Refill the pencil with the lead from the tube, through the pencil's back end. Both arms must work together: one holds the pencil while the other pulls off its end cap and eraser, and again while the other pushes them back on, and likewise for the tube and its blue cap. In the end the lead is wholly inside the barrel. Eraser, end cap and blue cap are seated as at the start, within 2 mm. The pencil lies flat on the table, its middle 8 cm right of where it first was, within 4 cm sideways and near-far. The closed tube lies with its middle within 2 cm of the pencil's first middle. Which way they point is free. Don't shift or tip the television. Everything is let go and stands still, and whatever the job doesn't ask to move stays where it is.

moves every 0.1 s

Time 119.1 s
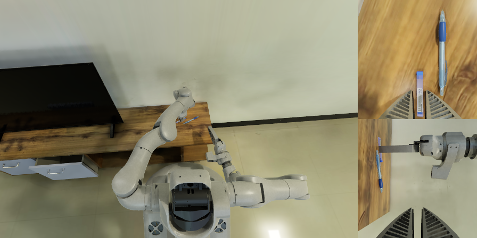C558 R545785412466500594500400500013e630732297 L500808443500600509547508412018e489695360

L499494500
L499488499
L493478493e450447526
L487472486e429432531
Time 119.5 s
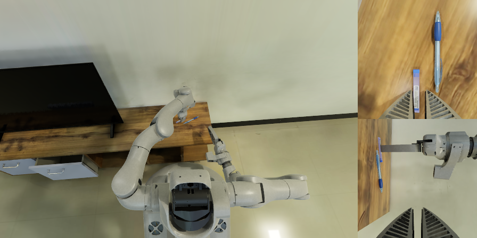C558 R545785412466500594500400500013e630732297 L500805440500600507547507412018e483689363

L480467484e429438524
L478469486e445454513
L481480491
L489489493
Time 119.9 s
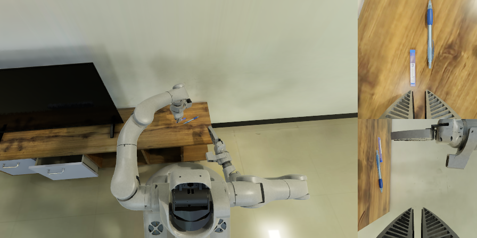C558 R545785412466500594500400500013e630732297 L494796434499600509547508412018e464673368

L493492494
L494494495
L496495496e497487497
L497496497e501487497
